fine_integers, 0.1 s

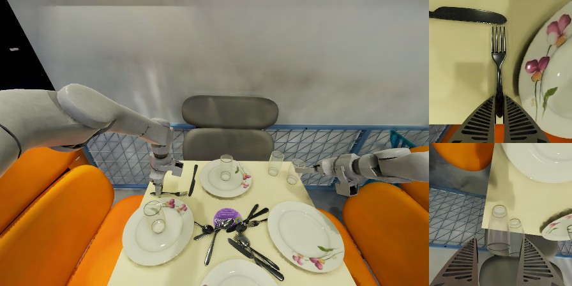R 634 -386 146, 70 19 -69, -27 96 0, 91. L 587 294 18, -1 21 -98, -100 -2 0, 16. Base. Camera 54 19 692, 81 2 -58, 2 -100 0
63370,-38621,14648,-3138,23182,1327,9086,58713,29405,1822,-21297,20970,2291,1559,0,0,0

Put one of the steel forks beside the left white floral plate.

63374,-38617,14664,-3136,23183,1331,9216,58744,29378,1826,-21244,21021,2289,2868,-6,-1,-4
